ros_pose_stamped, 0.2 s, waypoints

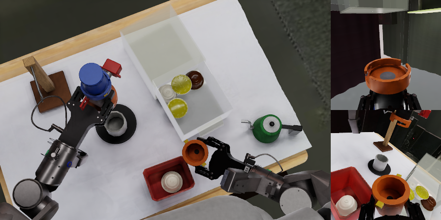R 237 -135 128, 74 58 -35, 67 -67 32, 52. L 428 27 261, 64 -77 -1, 77 64 0, 48. Camera 97 9 1214, 24 -10 -97, -39 -92 0
right_pose: {position: {x: 0.2369, y: -0.1354, z: 0.1279}, orientation: {x: -0.717, y: -0.399, z: -0.565, w: 0.088}}
right_gripper: {position: 0.0521}
left_pose: {position: {x: 0.4279, y: 0.0272, z: 0.2613}, orientation: {x: 0.301, y: 0.643, z: -0.297, w: 0.639}}
left_gripper: {position: 0.0480}

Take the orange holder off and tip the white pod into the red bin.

right_pose: {position: {x: 0.2285, y: -0.1531, z: 0.0957}, orientation: {x: -0.731, y: -0.357, z: -0.565, w: 0.137}}
right_gripper: {position: 0.0375}
left_pose: {position: {x: 0.4280, y: 0.0272, z: 0.2614}, orientation: {x: 0.301, y: 0.643, z: -0.297, w: 0.638}}
left_gripper: {position: 0.0336}
